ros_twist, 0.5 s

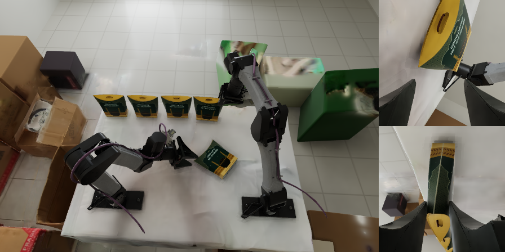R 430 -112 140, 2 10 -99, -99 10 -1, 29. L 173 9 56, 28 -85 -44, 18 -41 90, 63. Camera -197 -6 959, 51 3 -86, 5 -100 -1

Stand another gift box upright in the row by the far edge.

right_twist: {linear: {x: 0.011, y: -0.006, z: -0.003}, angular: {x: 0.01, y: -0.02, z: 0.03}}
right_gripper: {position: 0.024}
left_twist: {linear: {x: 0.007, y: -0.016, z: -0.020}, angular: {x: 0.00, y: -0.01, z: -0.02}}
left_gripper: {position: 0.064}
